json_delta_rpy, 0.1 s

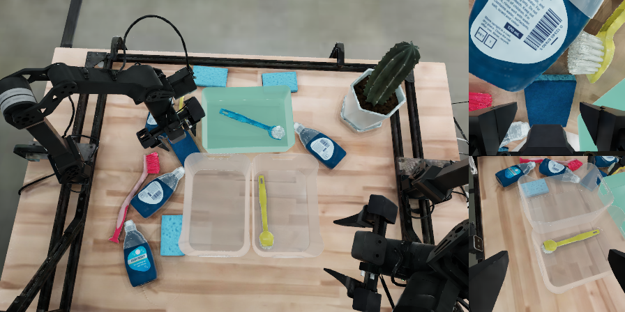R -183 -159 303, 17 66 -73, 97 -24 1, 79. L 102 187 28, -30 -24 -92, 56 -83 3, 79. Camera -221 19 939, 30 1 -95, 5 -100 0

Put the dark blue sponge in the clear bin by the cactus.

{"left": {"position": {"x": 0.0, "y": 0.1, "z": -1.3}, "rotation": {"roll": 0.1, "pitch": 0.0, "yaw": -0.2}, "grip": 0.49}}
